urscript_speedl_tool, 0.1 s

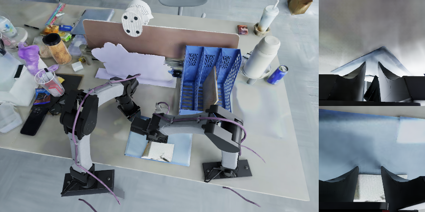R -20 852 319, 6 89 44, 98 2 -18, 48. L -134 858 409, 12 98 -14, 79 -1 62, 25. Camera 874, -1 86 50, 100 2 0

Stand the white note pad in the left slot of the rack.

speedl(in_tool([-0.048, -0.004, -0.025, 0.06, 0.02, -0.07]), a=5) # right
rq_move(113) # right
speedl(in_tool([-0.004, -0.003, 0.001, 0.00, 0.00, 0.00]), a=5) # left
rq_move(181) # left
